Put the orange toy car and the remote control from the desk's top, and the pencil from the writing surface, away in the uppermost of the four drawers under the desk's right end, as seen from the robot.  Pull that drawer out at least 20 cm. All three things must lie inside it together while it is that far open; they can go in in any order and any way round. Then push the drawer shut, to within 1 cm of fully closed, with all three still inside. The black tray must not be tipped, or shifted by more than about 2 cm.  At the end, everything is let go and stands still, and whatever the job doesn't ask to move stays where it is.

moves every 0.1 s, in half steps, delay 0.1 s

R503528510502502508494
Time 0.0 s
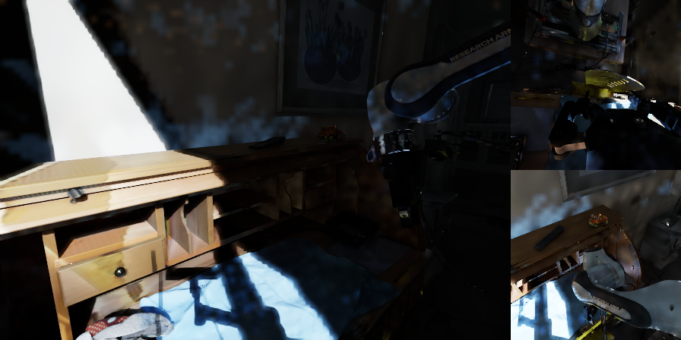C512 R588565376509591460433476430089e659464321

R507556519503502517494
R511582526505504523495
R513572518501504521500
R513574518502504522493
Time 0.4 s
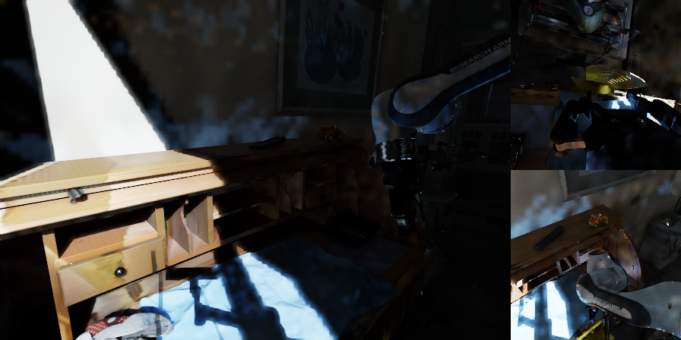C512 R589574379502593462434473430083e659464321

R510578520504504526494
R510586524507504531495
R510568517506504525500
R515572517505504523494
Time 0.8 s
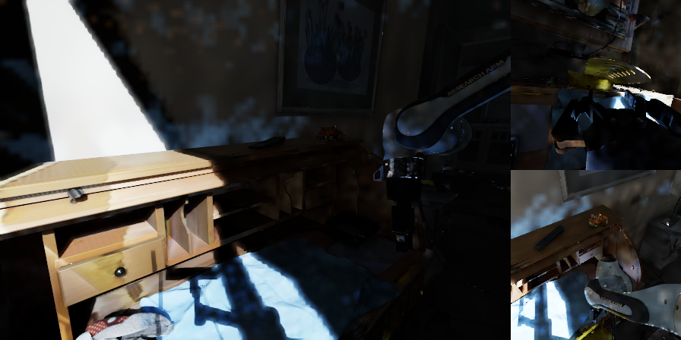C512 R589584382491593465436468430076e659464323

R514574519507506524493
R516584523509506527495
R518570517506504522500
R524572516507506519485
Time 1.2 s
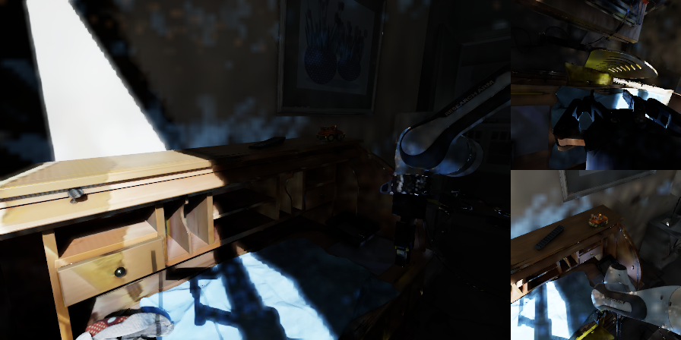C512 R591595385480593468439463431070e658464326

R524574520511506519485
R528582523512508520488
R524568516511506514500
R531570516512506512500
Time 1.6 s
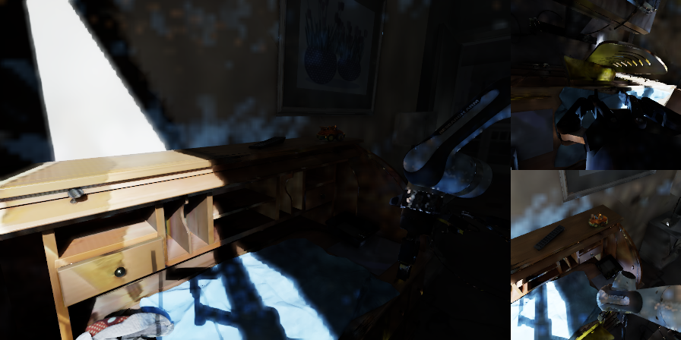C512 R595608388469591474440460431055e654464331

R536570520515506509500
R542578523517508508500
R538564519513506506500
R545564524514506501500
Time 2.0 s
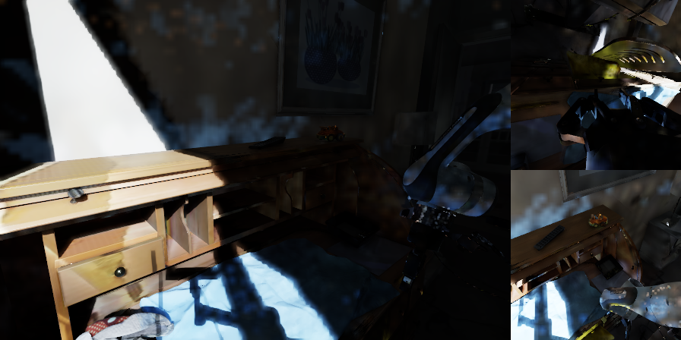C512 R599616391463591481439461431055e650465337

R549564531516508500500
R557570536520510497500
R547556530515508498500
R549558538517506494500
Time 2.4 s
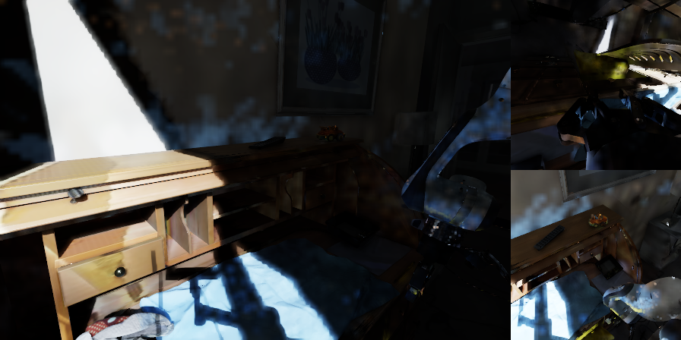C512 R607626394461592490435466432055e642468344

R551560549519508493500
R556566557523510491500
R548556548518508491500
R549560554519506489500
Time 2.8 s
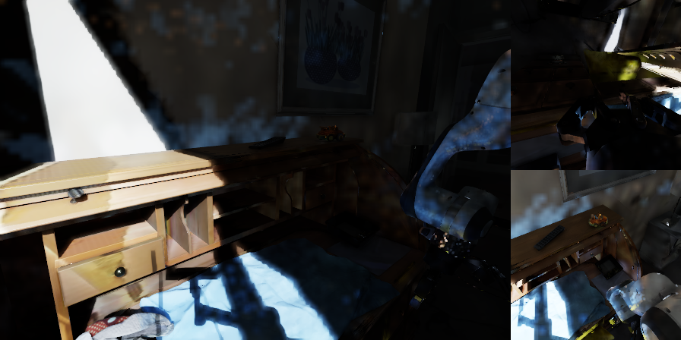C512 R613634398464593501431473433055e635472351

R551562560520508488500
R553562564524508485500
R549556557520508488500
R546552552519506489500
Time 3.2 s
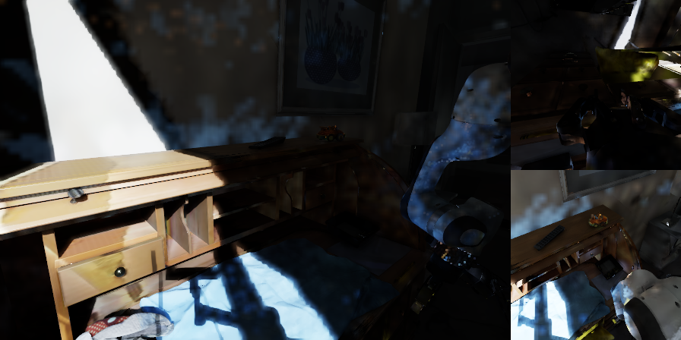C512 R619642404468594511427483434055e628478359

R539546549519504489500
R533538543518504491500
R525532537516502492500
R519528531513502494500
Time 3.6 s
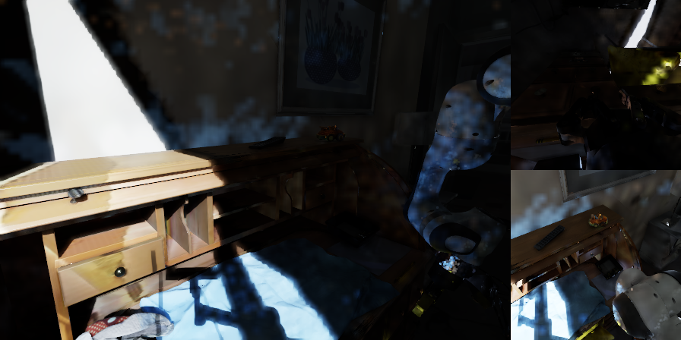C512 R624647409473594519424491435055e623482364

R514522527511502495500
R511518526510500497500
R512516523510500497500
R512516523510500497500
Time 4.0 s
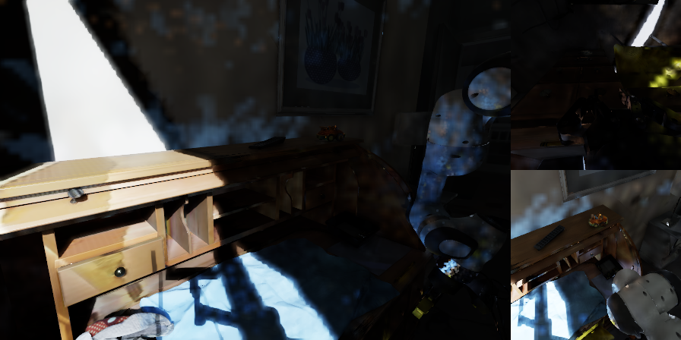C512 R626651411475594523423495436055e619486366

R512514523510502497500
R509510518508500498500
R507506515506500499500
R504502514
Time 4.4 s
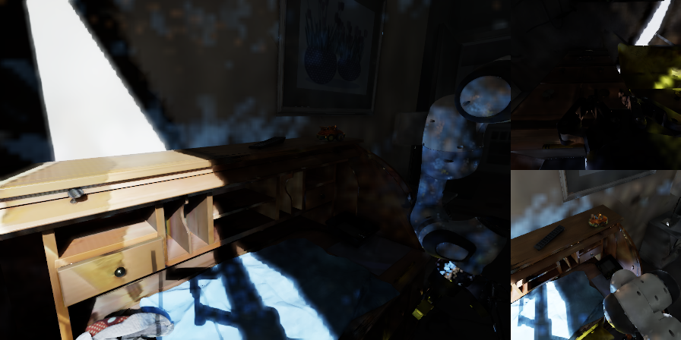C512 R627653412477594525423498436055e617488367

R503500512
R503498512
R502498511
R502498508
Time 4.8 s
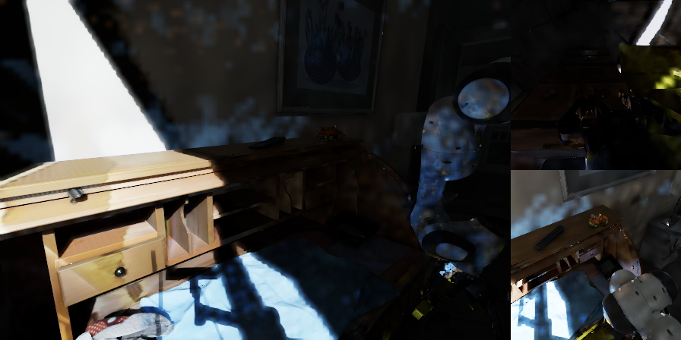C512 R627653413477594526423499436055e616489367

R501498506
hold
hold
hold
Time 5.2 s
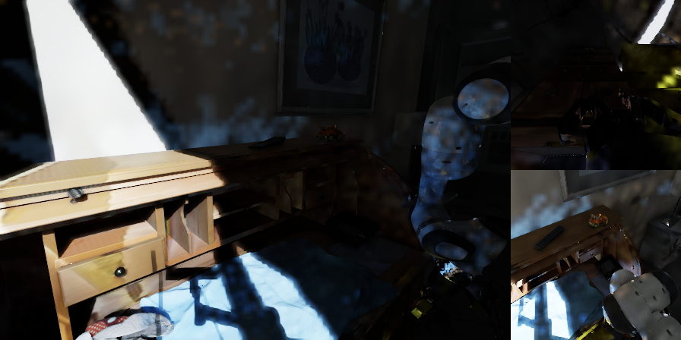C512 R627653414477593527423500436055e616489367

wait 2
R486524511500500500493
R472548524500500500493
R474548523500500500493
R474554518
R476552515
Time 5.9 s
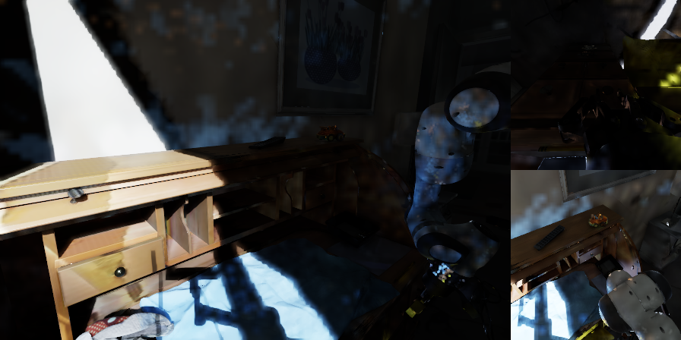C512 R624656418476593529423500436047e613492369

R482538509496500498494
R488526503497502499494
R492514498496504500495
R492508495
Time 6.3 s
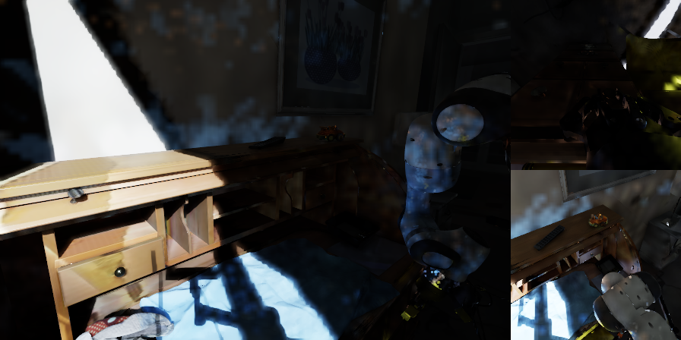C512 R623661420477593529424501435041e609498371

R491504494
R491502494
R494502494
R499502494
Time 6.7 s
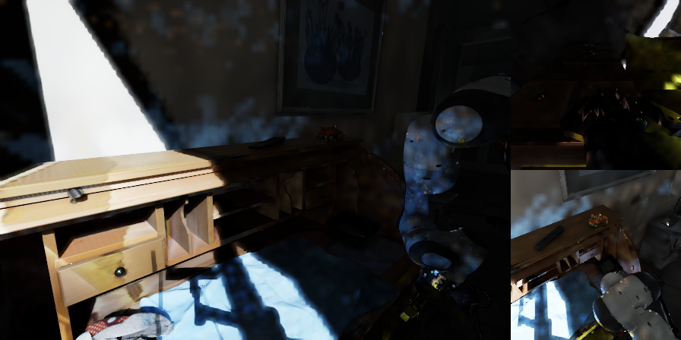C512 R622662419477593528423500436041e609498371

R502500496
R506500499
R505500501499500498484
R503498501499498498484
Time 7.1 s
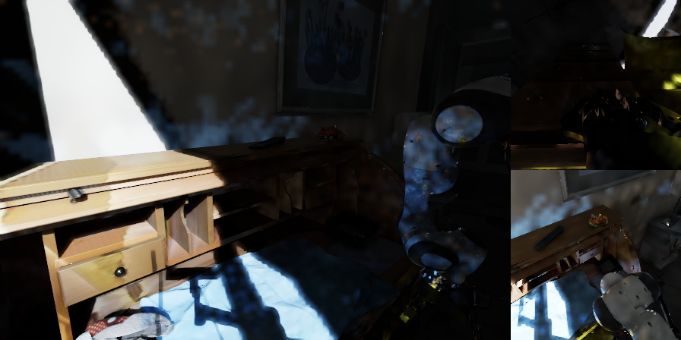C512 R622662419477593528423500437039e609498371

R501498502500498500486
R499498498500498500492
R499498498500498500492
R499498498500498500492
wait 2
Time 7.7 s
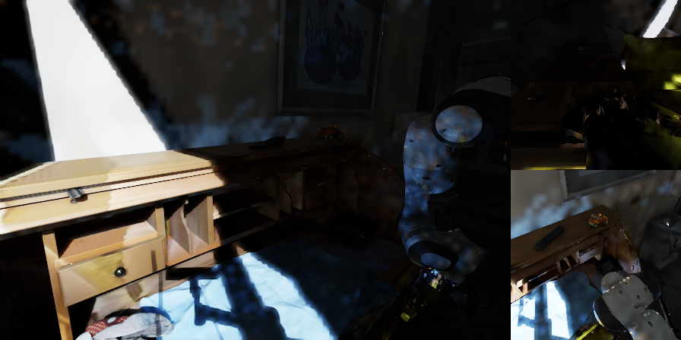C512 R622662419477593527423500437033e609498371

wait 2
R514498480495498496490
R529498463491498494490
R550498439486500488490
R567498417481502484490
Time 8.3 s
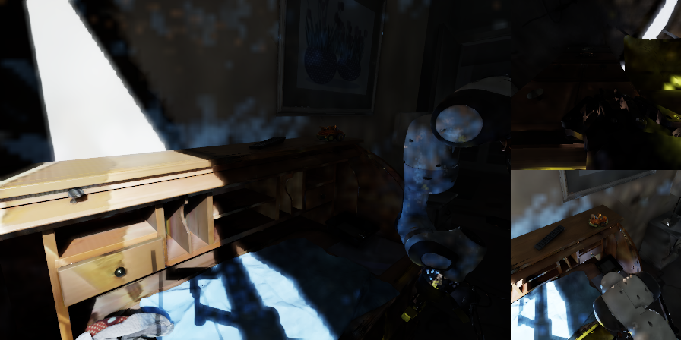C512 R623662418478594525424499435033e609498371

R569498413481502484490
R577498404480504482490
R580498400477504481490
R573498409481506484490
